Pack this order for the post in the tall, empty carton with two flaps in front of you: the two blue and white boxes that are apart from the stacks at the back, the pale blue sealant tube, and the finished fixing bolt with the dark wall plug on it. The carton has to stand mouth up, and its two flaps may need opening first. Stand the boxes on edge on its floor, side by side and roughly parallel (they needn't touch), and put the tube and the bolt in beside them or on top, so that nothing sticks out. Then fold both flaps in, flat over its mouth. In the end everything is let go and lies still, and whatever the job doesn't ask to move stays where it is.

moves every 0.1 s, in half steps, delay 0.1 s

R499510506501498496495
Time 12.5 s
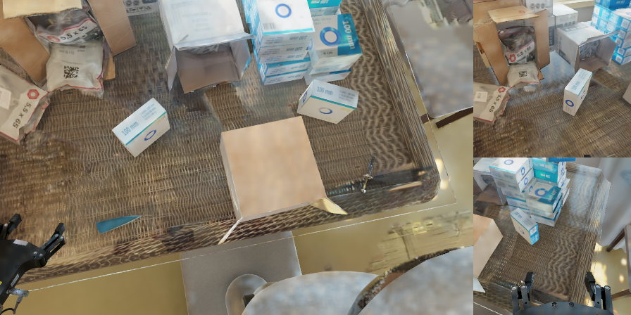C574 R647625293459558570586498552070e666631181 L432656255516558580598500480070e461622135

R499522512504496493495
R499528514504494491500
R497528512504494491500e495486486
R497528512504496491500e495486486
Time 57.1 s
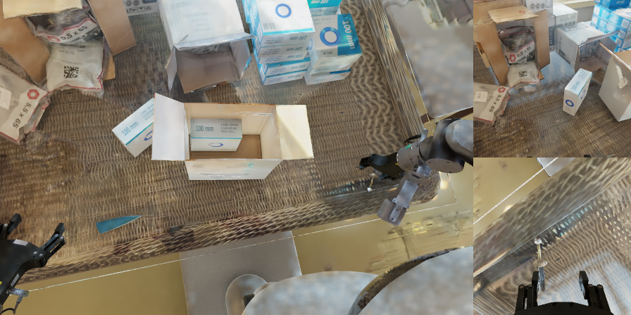C574 R613698290500600501407499538054e673609244 L432656255516558580598500480070e461622135

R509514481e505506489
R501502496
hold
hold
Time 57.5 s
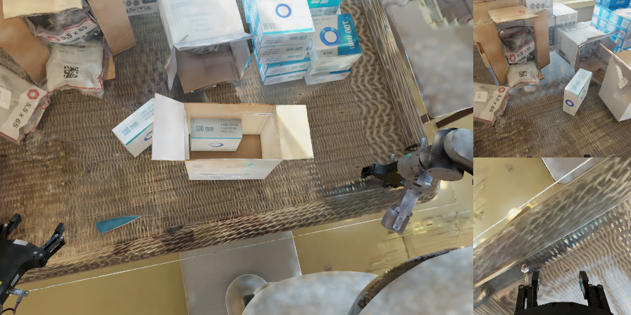C574 R614700287500600500407500537054e674610241 L432656255516558580598500480070e461622135

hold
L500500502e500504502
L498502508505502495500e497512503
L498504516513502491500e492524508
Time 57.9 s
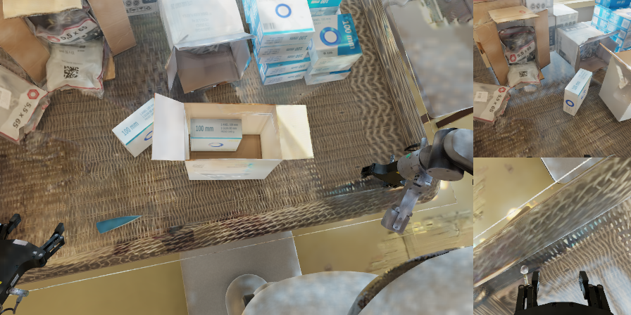C574 R614700287500600500407500537054e674610241 L432656256517557580598499480070e460624136

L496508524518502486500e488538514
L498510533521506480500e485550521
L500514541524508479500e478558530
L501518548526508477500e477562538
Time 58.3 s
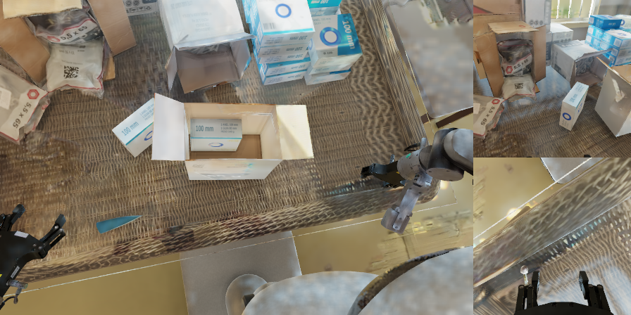C574 R614700287500600500407500537054e674610241 L431658262526542587597490476070e458632139

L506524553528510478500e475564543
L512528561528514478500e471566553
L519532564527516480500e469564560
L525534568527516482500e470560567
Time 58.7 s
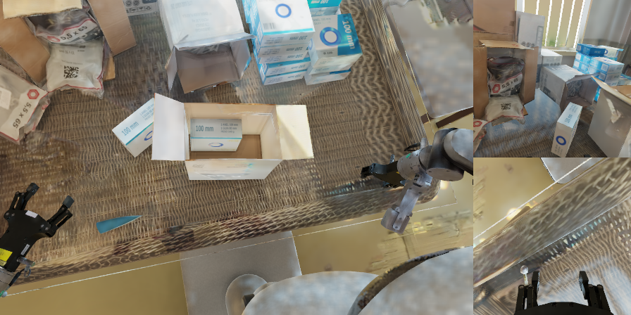C574 R614700287500600500407500537054e674610241 L434664273539520590592482464070e453644149

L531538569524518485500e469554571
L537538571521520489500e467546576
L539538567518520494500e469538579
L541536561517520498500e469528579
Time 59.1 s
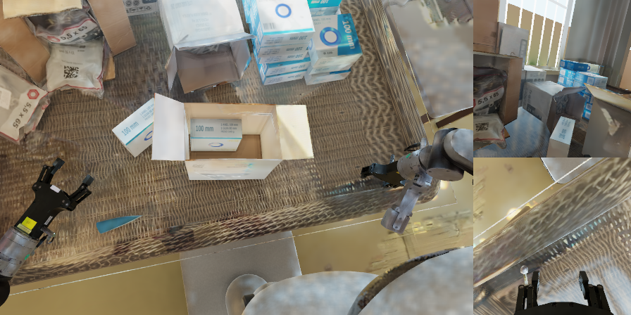C574 R614700287500600500407500537054e674610241 L441672286552502586584482450070e447654163

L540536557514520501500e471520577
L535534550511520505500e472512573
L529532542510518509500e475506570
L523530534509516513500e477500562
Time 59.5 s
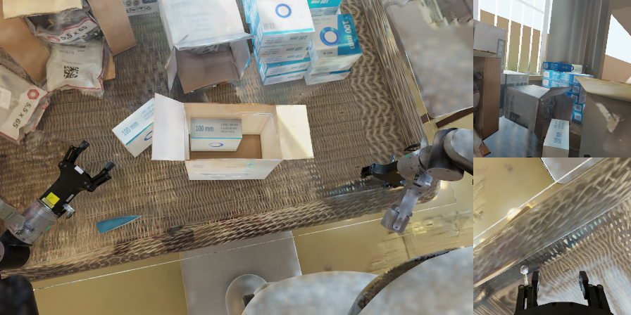C574 R614700287500600500407500537054e674610241 L449680296564497577576491436070e441657179

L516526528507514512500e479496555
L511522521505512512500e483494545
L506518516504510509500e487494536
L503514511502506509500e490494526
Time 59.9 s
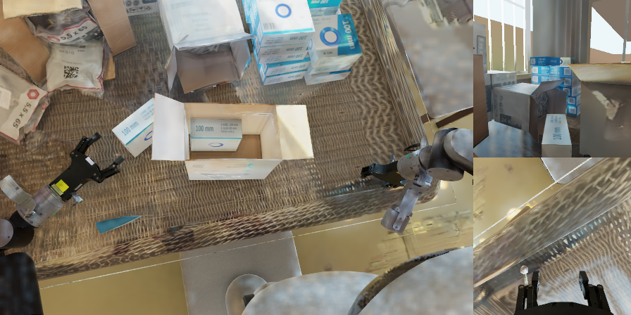C574 R614700287500600500407500537054e674610241 L451685299570498571571498430070e438657186

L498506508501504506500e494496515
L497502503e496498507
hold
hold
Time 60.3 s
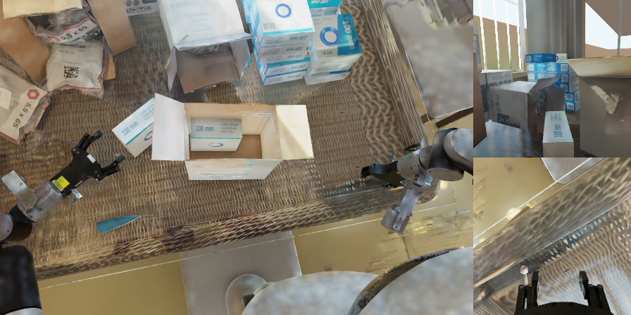C574 R614700287500600500407500537054e674610241 L451685300571500570570500429070e437656189

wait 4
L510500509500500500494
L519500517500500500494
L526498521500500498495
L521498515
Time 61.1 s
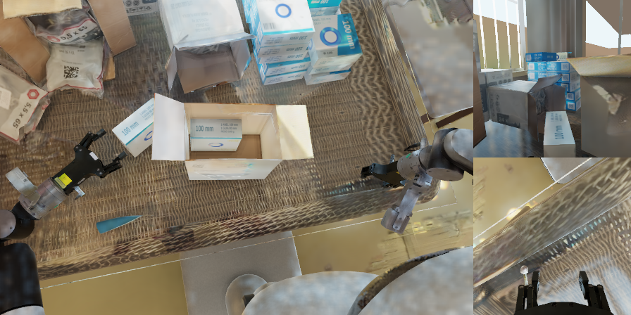C574 R614700287500600500407500537054e674610241 L454685303571500570570500429064e437656190

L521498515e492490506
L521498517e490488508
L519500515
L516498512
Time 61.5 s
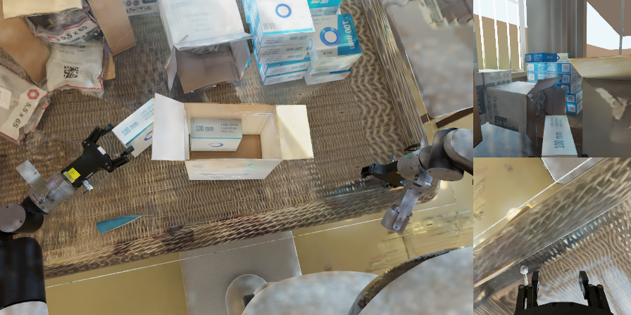C574 R614700287500600500407500537054e674610241 L457685306571500570570500429064e436656192

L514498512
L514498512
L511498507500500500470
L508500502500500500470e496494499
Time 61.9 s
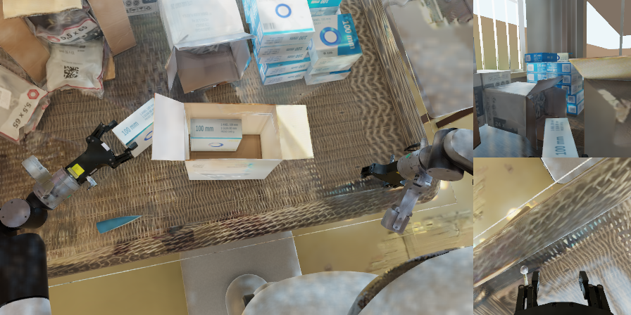C574 R614700287500600500407500537054e674610241 L459685308571500571571500429050e436656193

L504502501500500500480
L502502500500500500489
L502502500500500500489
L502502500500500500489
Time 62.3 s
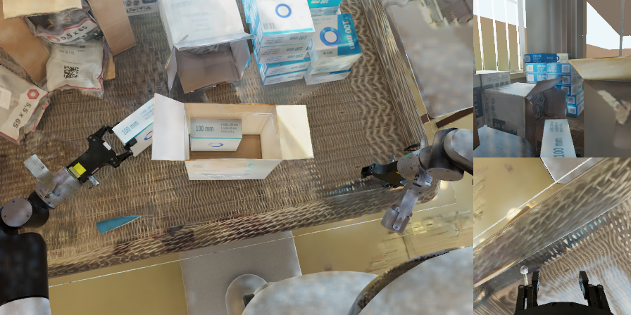C574 R614700287500600500407500537054e674610241 L459685308571500570570500429045e436655192

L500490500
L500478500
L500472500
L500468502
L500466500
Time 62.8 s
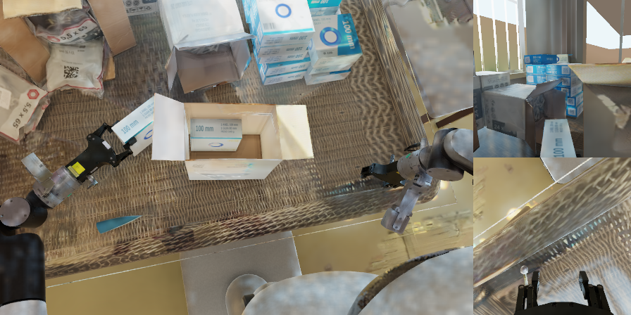C574 R614700287500600500407500537054e674610241 L459682308571500570570499429045e435653191

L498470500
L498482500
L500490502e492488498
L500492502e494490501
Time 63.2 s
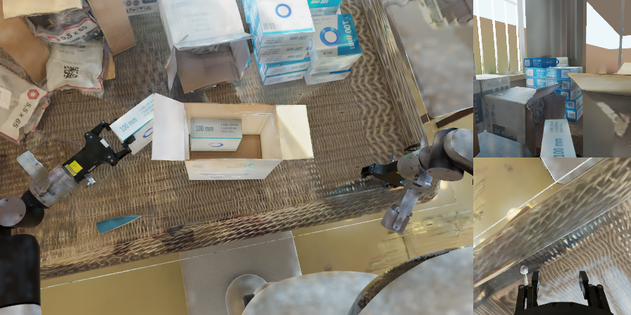C574 R614700287500600500407500537054e674610241 L459678308571500571571499429045e434652190

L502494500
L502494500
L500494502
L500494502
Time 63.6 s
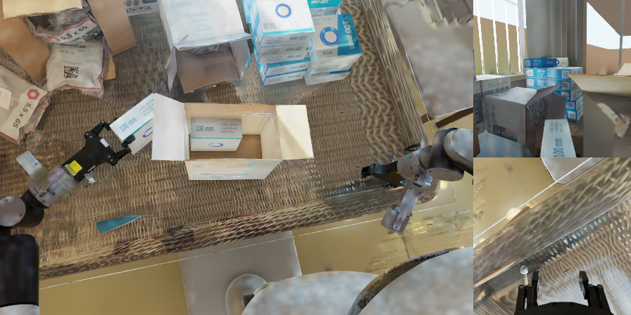C574 R614700287500600500407500537054e674610241 L459678308571500571571500429045e433651190

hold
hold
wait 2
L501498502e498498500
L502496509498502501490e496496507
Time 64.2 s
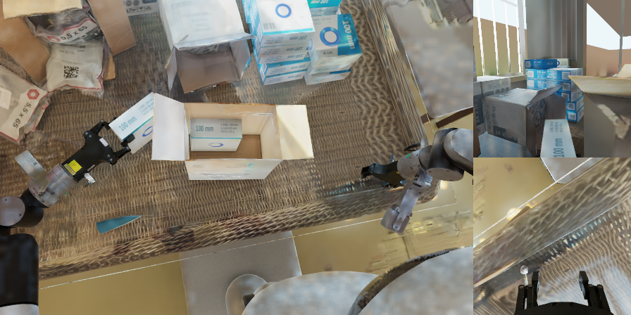C574 R614700287500600500407500537054e674610241 L459678308571500570570500429045e433650191

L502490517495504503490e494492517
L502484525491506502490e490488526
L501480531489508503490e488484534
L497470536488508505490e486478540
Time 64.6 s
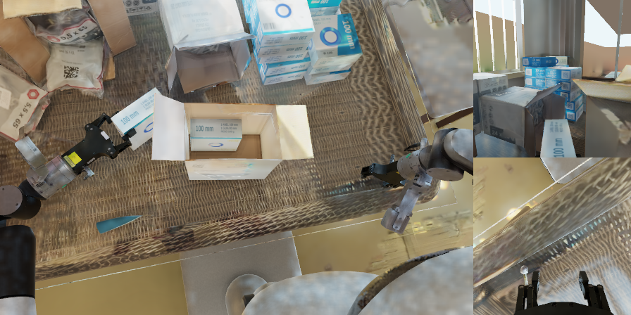C574 R614700287500600500407500537054e674610241 L460675312574505567567496426045e431648196

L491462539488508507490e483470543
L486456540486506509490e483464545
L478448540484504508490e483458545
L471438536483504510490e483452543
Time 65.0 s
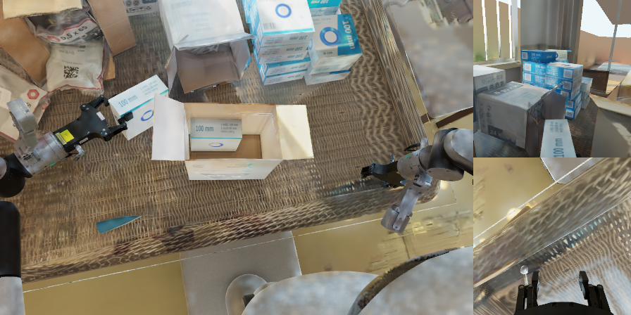C574 R614700287500600500407500537054e674610241 L459668320577516562564491424045e428641204

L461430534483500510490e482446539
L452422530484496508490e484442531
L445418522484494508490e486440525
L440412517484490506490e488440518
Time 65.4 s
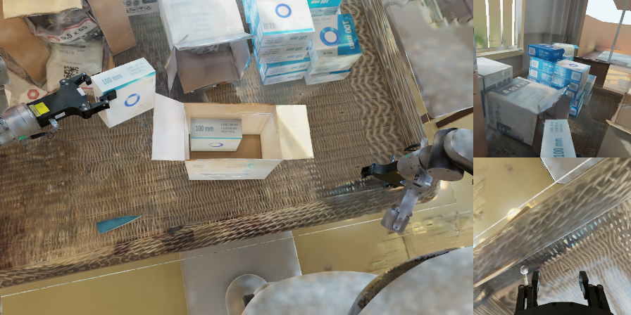C574 R614700287500600500407500537054e674610241 L451654325575529559565484426045e425631210

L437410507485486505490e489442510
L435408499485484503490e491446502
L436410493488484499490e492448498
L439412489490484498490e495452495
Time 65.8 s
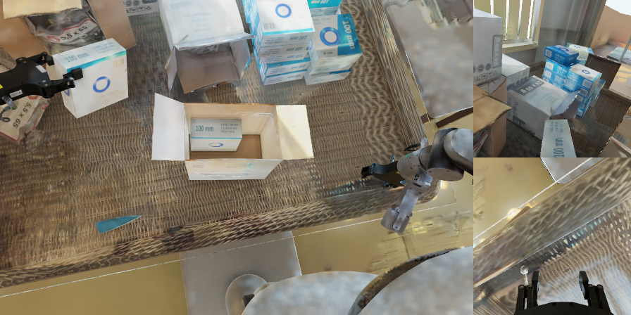C574 R614700287500600500407500537054e674610241 L439637325569537562572476435045e423620211

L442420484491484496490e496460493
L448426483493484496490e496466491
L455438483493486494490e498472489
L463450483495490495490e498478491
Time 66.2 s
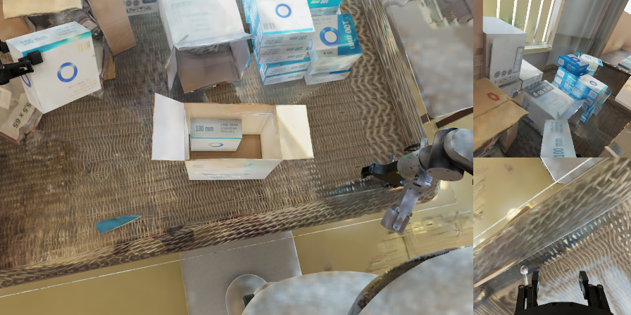C574 R614700287500600500407500537054e674610241 L428622321563539567578469445045e422613209

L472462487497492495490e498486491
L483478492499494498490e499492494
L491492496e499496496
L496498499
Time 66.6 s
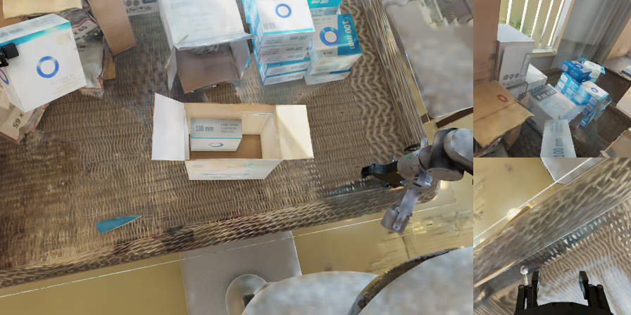C574 R614700287500600500407500537054e674610241 L425618320562539568579467448045e422611208

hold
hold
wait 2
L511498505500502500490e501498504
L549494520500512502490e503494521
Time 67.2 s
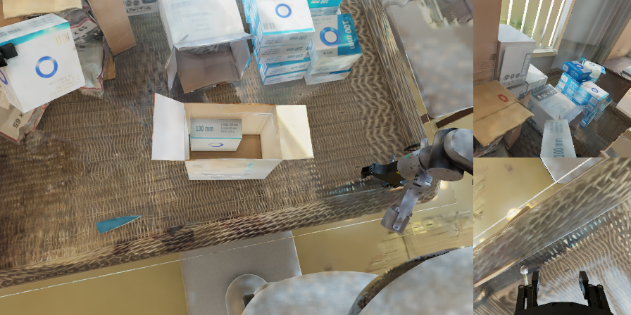C574 R614700287500600500407500537054e674610241 L427618320562539568578467447045e423610211

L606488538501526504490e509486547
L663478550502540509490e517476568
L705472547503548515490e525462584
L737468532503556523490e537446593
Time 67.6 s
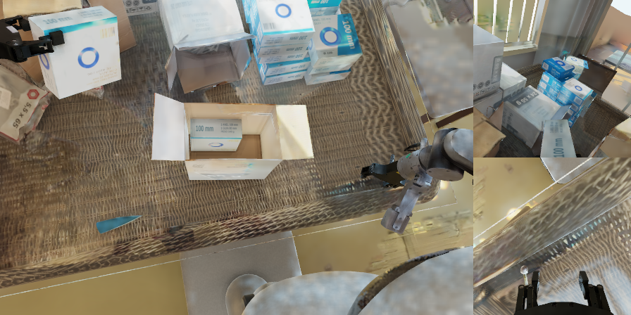C574 R614700287500600500407500537054e674610241 L460614329575544549563473427045e427603223

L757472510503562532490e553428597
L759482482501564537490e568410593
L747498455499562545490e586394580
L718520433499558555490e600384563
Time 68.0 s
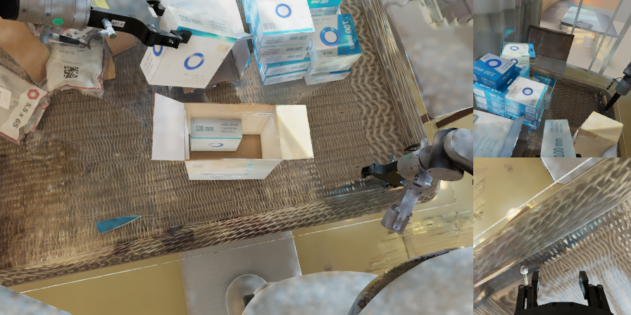C574 R614700287500600500407500537054e674610241 L504612326576562520536484408045e439589237

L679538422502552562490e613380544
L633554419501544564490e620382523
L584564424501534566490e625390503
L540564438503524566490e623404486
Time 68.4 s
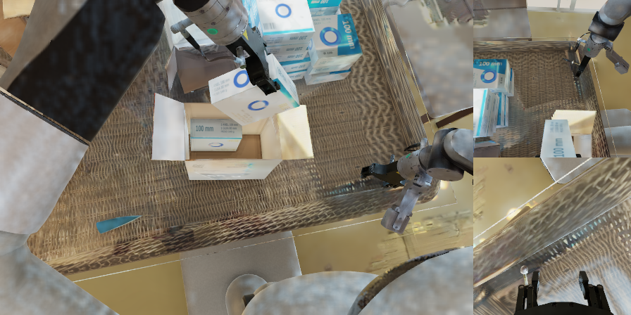C574 R614700287500600500407500537054e674610241 L533622310546589499510493401045e461567244

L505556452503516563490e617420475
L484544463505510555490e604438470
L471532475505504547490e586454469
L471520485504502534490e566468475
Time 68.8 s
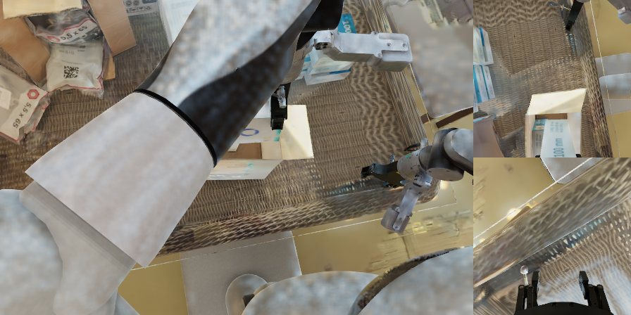C574 R614700287500600500407500537054e674610241 L532632302509600499504499400045e480554240

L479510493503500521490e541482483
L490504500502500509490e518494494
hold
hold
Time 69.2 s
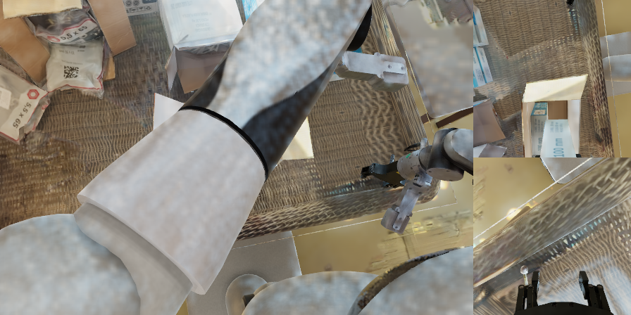C574 R614700287500600500407500537054e674610241 L529633301501600500504500400045e487551237

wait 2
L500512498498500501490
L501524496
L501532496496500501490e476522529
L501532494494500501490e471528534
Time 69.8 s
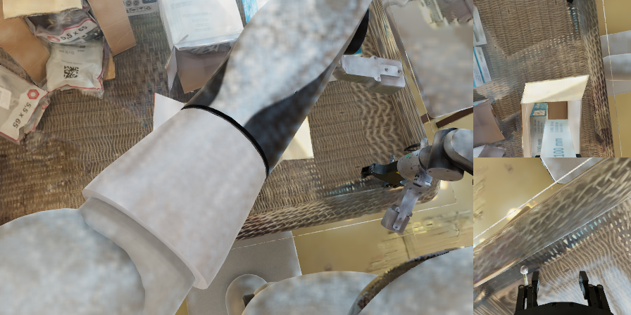C574 R614700287500600500407500537054e674610241 L529636301498600500504500400045e486552239

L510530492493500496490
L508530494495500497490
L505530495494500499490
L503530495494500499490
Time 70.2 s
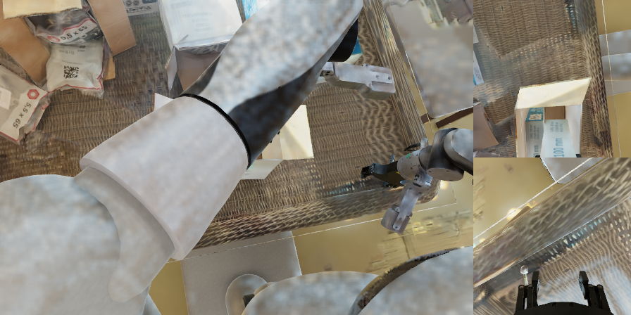C574 R614700287500600500407500537054e674610241 L530643300500600495504495400045e483557244

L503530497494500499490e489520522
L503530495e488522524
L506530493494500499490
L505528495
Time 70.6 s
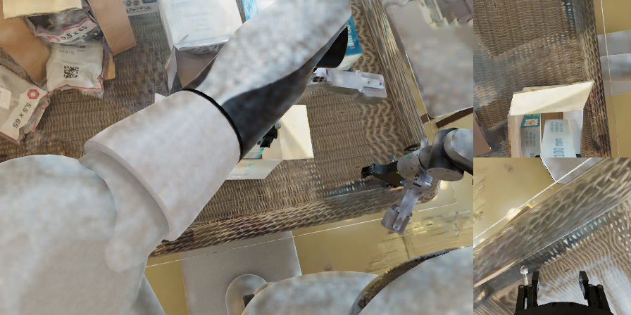C574 R614700287500600500407500537054e674610241 L530648299500600492504492400045e482559247

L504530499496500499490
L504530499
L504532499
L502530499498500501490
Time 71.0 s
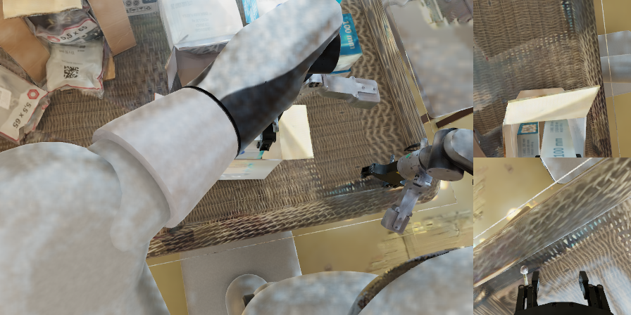C574 R614700287500600500407500537054e674610241 L531654300501600491504491400045e482563250

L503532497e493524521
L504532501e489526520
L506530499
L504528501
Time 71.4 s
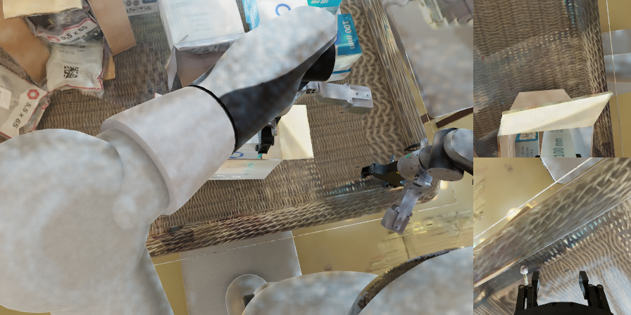C574 R614700287500600500407500537054e674610241 L531660300500600490504490401045e481566254

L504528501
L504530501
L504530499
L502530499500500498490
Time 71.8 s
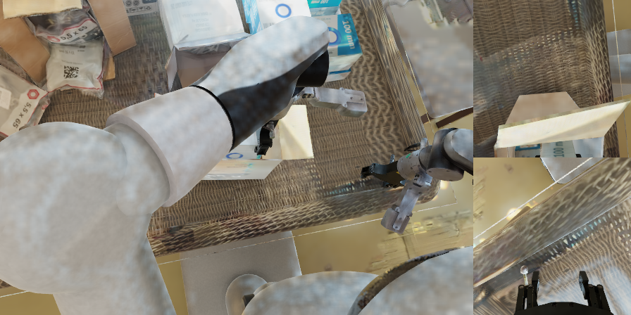C574 R614700287500600500407500537054e674610241 L532666300500600491504491401045e481570256

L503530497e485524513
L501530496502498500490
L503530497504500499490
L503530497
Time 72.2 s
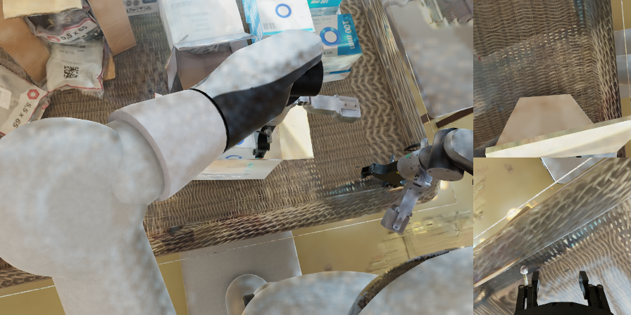C574 R614700287500600500407500537054e674610241 L532672301500600493504493400045e479573258

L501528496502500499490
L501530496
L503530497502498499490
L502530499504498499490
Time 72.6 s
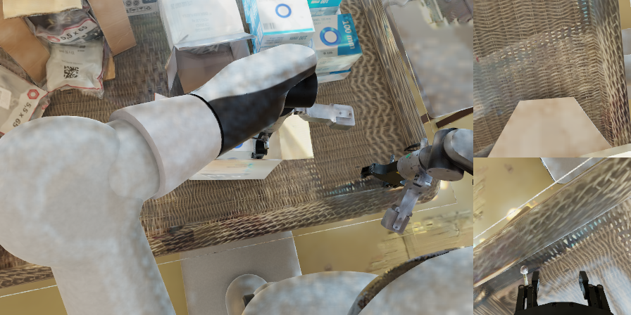C574 R614700287500600500407500537054e674610241 L532678301500600496504496400045e478576260

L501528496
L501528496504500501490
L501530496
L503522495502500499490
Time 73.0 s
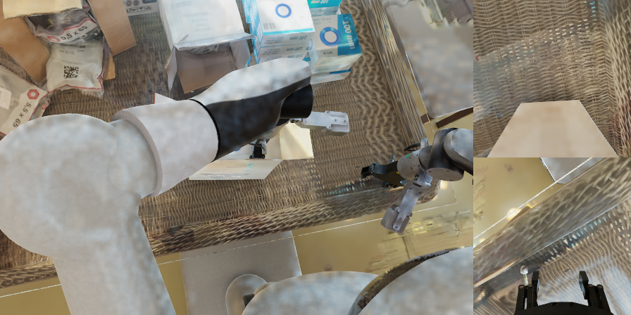C574 R614700287500600500407500537054e674610241 L532684300499600499504499400045e477579261

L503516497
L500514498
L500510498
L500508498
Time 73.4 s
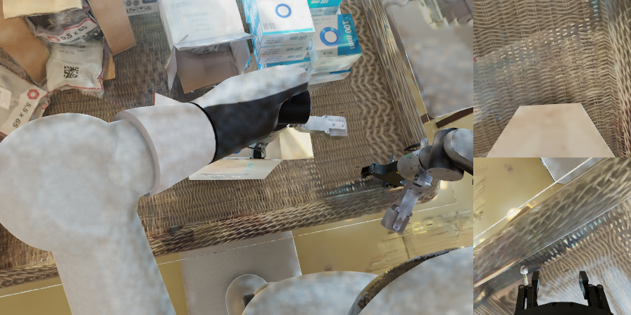C574 R614700287500600500407500537054e674610241 L532686300500600500505500400045e476581262

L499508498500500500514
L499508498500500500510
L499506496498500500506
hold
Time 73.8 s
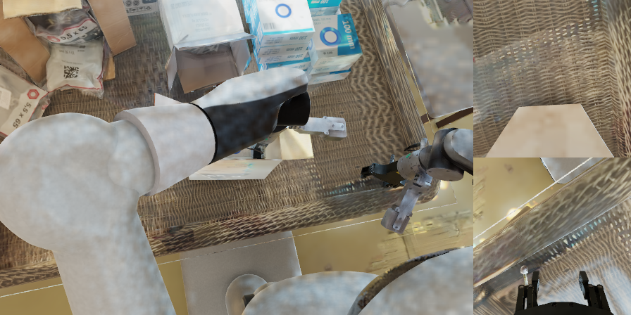C574 R614700287500600500407500537054e674610241 L532686300500600500504500400054e476582262

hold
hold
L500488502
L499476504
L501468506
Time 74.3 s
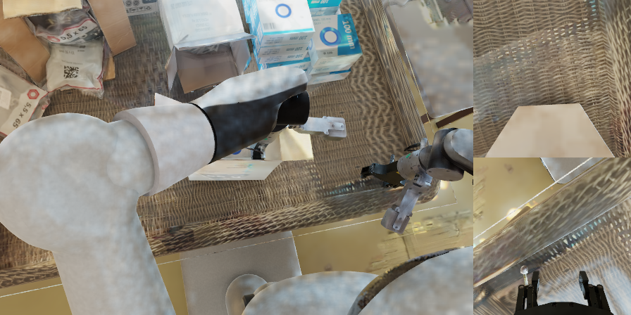C574 R614700287500600500407500537054e674610241 L532685300500600499504499400054e476581262

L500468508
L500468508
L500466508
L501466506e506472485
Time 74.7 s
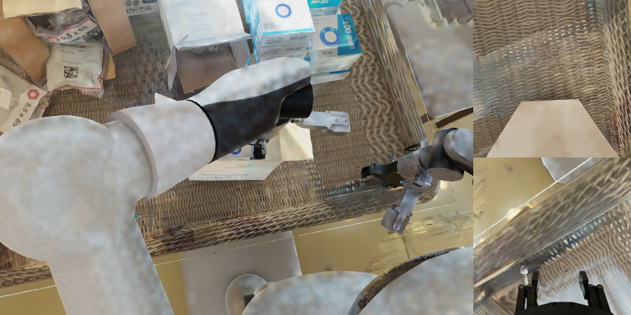C574 R614700287500600500407500537054e674610241 L532678300500600499505499400054e476576259

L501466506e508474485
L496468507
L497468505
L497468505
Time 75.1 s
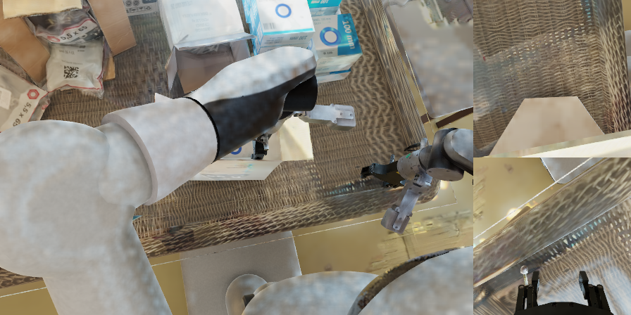C574 R614700287500600500407500537054e674610241 L531673301500600499504499400054e477573257

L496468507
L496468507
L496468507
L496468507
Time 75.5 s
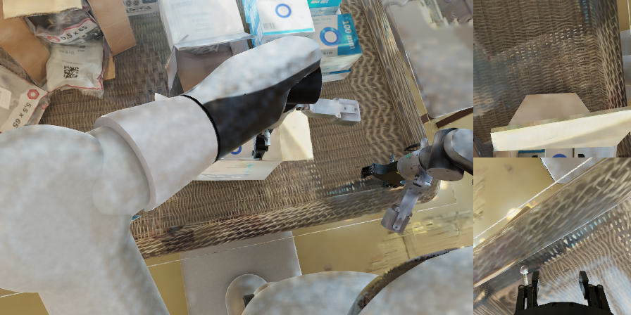C574 R614700287500600500407500537054e674610241 L531667301500600499504499400054e477570255

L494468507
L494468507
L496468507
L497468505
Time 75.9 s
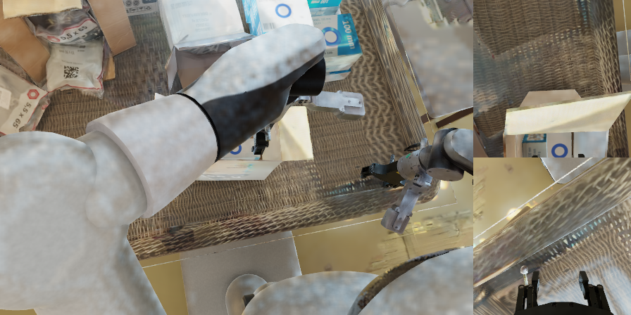C574 R614700287500600500407500537054e674610241 L530662302500600499504499400054e477567253

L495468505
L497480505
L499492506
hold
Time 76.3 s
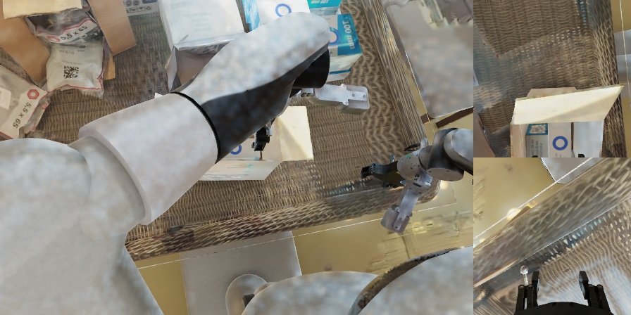C574 R614700287500600500407500537054e674610241 L529658302500600499505499400054e476564250

hold
L479490501503502505500e492492490
L422470500509502513500e466474461
L355448488514502520500e430458423
L313432465517502525500e405454389
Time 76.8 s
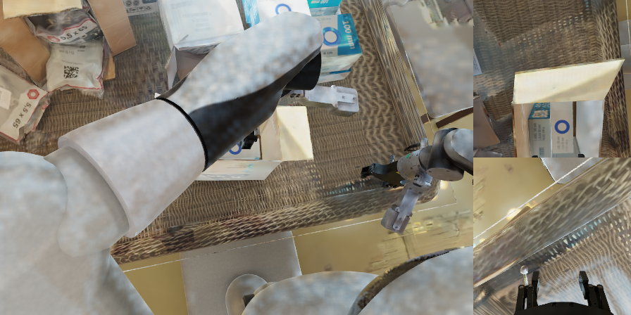C574 R614700287500600500407500537054e674610241 L514653302492600505502505400054e469561242

L305432439515502524500e395464364
L328444420513506522500e399486356
L366462416510508517500e411506365
L411478425508508510500e432518391
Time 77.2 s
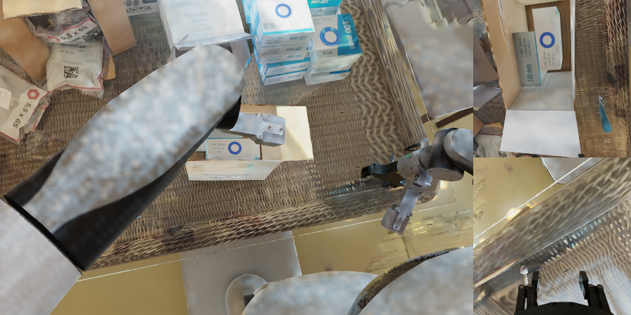C574 R614700287500600500407500537054e674610241 L478642288475596515496514401054e452557220

L452490451505506503500e457518432
L484498480e482510471
L497500495
hold
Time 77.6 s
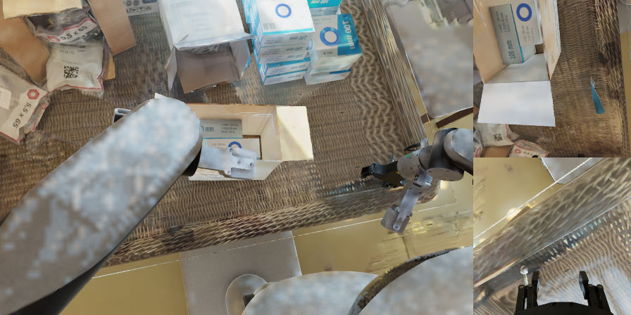C574 R614700287500600500407500537054e674610241 L472641282474595518493516402054e445560209

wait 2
L498508500e497504505
L492530500496498499500e482520514
L483564496493494496500e464544528
L478594489490492491500e447568531
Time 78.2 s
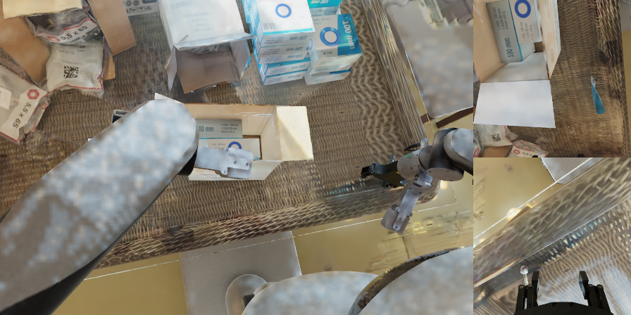C574 R614700287500600500407500537054e674610241 L469649282475596515496514401054e440567211

L475616477490490489500e438590526
L470632464488486489500e436606518
L469640449486482488500e439612504
L468640435488480491500e449612488
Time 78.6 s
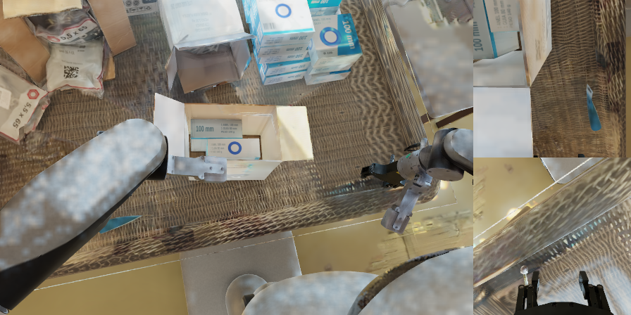C574 R614700287500600500407500537054e674610241 L462671277479597507505509401054e430582213

L469630423487478495500e458606471
L473614417488478497500e470592462
L476592422490478498500e479572458
L481568434492482498500e487550460
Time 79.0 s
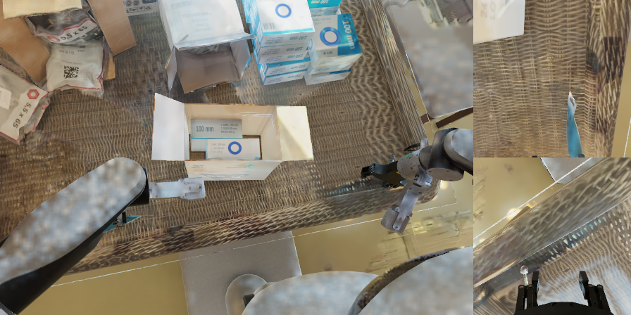C574 R614700287500600500407500537054e674610241 L456694262479598498520502402054e423599209

L488540458494490499500e494530474
L496516483e498512489
L501502496
hold
